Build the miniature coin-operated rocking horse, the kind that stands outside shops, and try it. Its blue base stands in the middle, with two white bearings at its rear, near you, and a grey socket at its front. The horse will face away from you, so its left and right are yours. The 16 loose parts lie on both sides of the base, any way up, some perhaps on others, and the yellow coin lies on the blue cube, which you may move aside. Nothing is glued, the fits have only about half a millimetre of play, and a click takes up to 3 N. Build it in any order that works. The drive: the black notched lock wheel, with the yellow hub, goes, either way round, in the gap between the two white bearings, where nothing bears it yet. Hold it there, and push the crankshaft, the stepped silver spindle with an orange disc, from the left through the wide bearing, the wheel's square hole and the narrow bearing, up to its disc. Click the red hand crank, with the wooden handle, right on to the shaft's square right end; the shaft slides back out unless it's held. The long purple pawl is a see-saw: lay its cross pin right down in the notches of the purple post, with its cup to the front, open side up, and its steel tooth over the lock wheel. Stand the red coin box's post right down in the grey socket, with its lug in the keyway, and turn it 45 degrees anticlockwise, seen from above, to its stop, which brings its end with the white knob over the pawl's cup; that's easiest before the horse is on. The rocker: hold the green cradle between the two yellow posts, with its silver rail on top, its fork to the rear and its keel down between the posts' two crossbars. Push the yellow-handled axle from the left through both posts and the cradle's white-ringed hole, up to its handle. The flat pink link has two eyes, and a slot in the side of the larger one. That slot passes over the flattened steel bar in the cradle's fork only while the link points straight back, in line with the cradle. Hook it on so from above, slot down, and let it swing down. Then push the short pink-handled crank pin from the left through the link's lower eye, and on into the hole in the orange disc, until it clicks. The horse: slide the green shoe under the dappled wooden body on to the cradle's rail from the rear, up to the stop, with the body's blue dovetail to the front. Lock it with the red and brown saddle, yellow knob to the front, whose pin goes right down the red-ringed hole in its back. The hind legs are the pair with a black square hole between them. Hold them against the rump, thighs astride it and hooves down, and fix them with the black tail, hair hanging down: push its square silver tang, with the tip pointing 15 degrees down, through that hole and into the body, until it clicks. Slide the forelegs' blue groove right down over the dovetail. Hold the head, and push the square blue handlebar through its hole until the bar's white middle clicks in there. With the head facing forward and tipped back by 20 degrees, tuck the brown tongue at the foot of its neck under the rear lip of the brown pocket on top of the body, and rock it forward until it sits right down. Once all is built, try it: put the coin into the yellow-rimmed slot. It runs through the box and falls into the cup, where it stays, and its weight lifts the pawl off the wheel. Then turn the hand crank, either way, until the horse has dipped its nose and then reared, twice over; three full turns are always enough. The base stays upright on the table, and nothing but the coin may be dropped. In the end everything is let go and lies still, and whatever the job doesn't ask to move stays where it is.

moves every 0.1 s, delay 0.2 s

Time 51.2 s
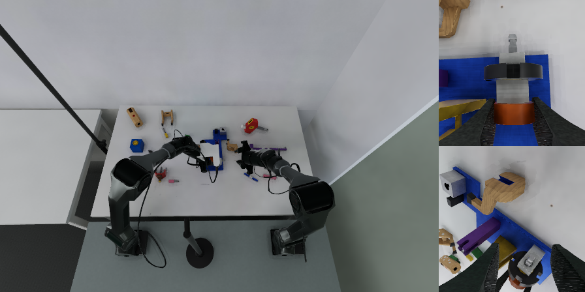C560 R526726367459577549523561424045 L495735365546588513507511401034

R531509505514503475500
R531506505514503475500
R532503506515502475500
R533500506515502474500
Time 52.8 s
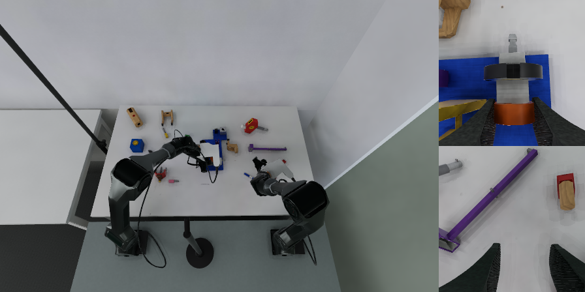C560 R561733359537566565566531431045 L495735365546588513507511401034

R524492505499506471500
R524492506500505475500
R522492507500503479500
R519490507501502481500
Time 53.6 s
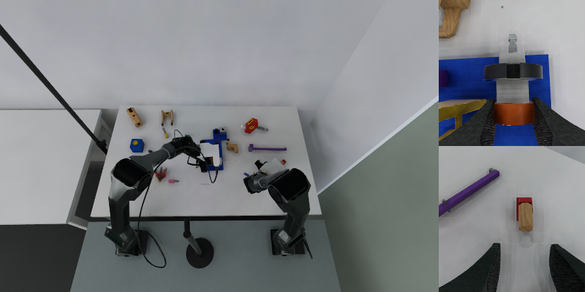C560 R569737357560560553564504423045 L495735365546588513507511401034

R514490512504499489500
R510488511505498489500
R508487510505498490500
R508487510505498490500
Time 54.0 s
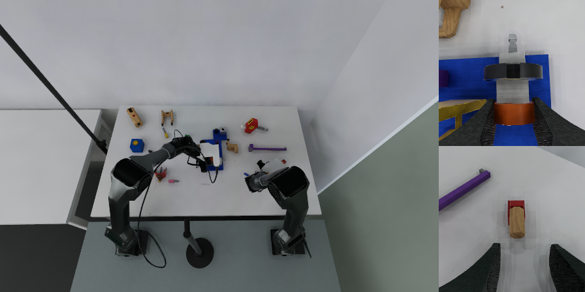C560 R571738358562559551563502422045 L495735365546588513507511401034

R508487510505498490500
R508487510505498490500
R507486508505498491500
R507487506504499492500
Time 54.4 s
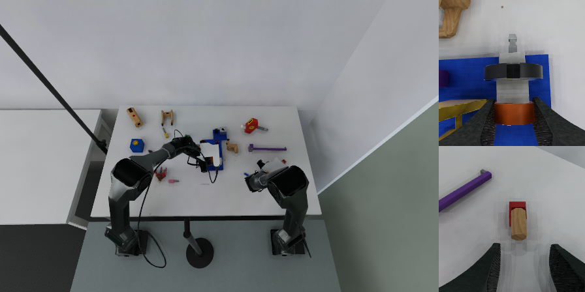C560 R571738359562558553564501423045 L495735365546588513507511401034

R506490503503500494500
R504494501502501496500
R502497500
hold
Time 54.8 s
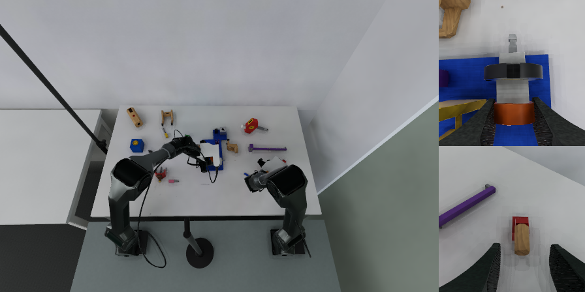C560 R573735360565552555565499424045 L495735365546588513507511401034

hold
hold
hold
R505505506
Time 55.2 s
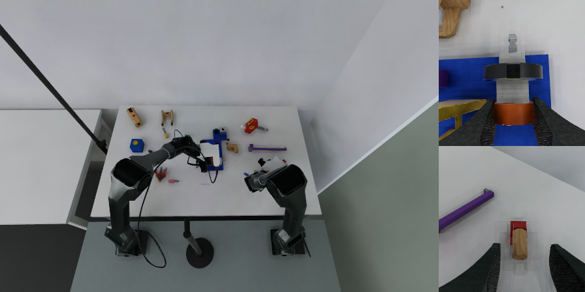C560 R573735360566551555565499424045 L495735365546588513507511401034

R509509511501500501500
R512511513
R511510513
R508509511
R507508509
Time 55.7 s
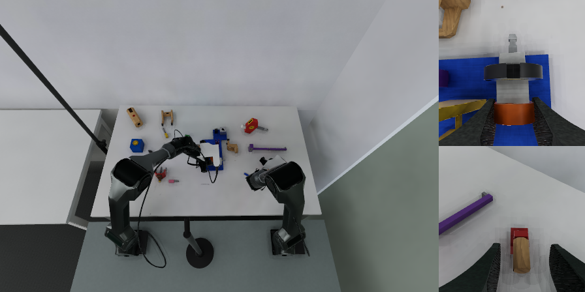C560 R577737363566550556564500423045 L495735365546588513507511401034

R505507507
R505507506
R505506505
R505506505
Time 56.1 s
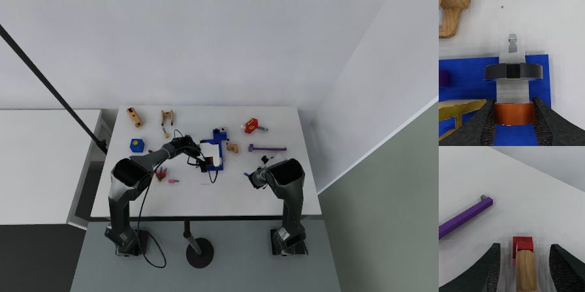C560 R579739366566550556565499424045 L495735365546588513507511401034

R505505505
R503504504
R501503502
hold
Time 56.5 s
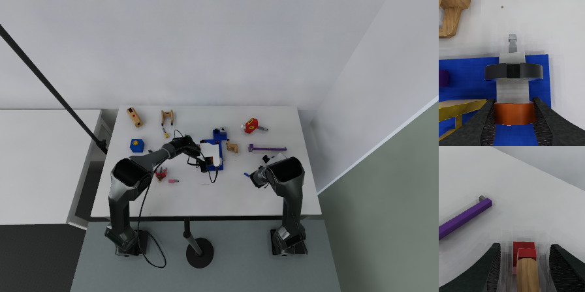C560 R580741367566550556565499424045 L495735365546588513507511401034

hold
hold
hold
hold
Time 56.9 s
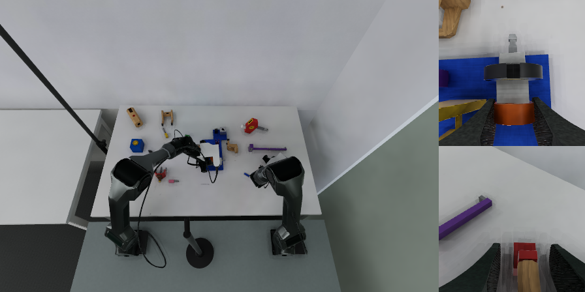C560 R580741367566551556565499424045 L495735365546588513507511401034

hold
hold
hold
R500498501
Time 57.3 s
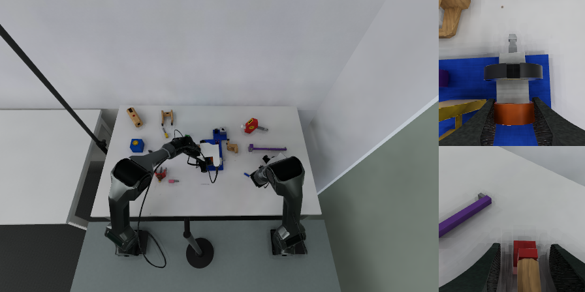C560 R580742367565552555565500424045 L495735365546588513507511401034

R500498501501500500460
R500498500501500500460
R500499500501500500471
R500499500501500500484
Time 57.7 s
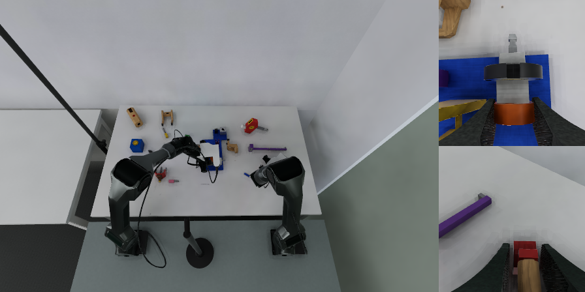C560 R580742367565552555565500424018 L495735365546588513507511401034

R500499500500500500484
R501499499500500499484
hold
hold
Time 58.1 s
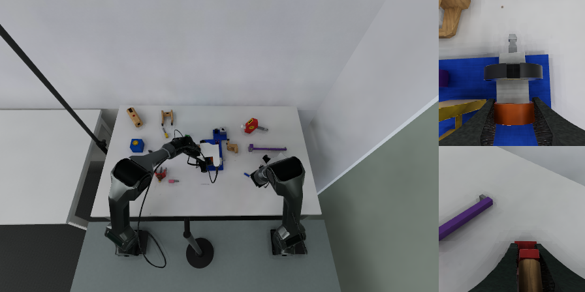C560 R580741368565552556565501424018 L495735365546588513507511401034

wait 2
L500499500506500500500
L500499501512500501500
L500499501517501502500
L500499501519501502500
L500499502519501502500
L500499502519501502500
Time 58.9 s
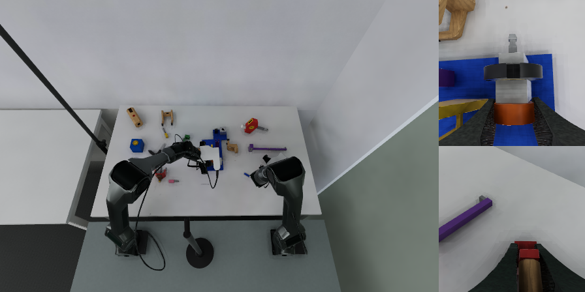C560 R581741368565551556564501424018 L495735365545585526508525404034

L500499501513501502500
L500499501508501501500
L500499501504501501500
hold
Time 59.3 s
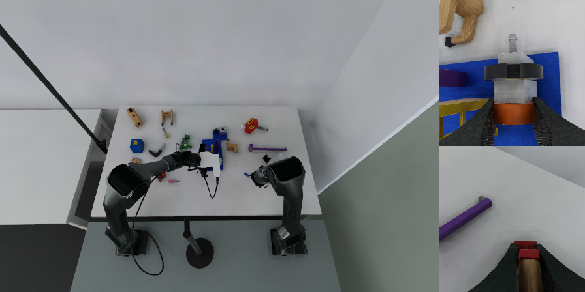C560 R581741367566551556564501424018 L495735365545581538508539408034

hold
hold
R499490500
R499479500
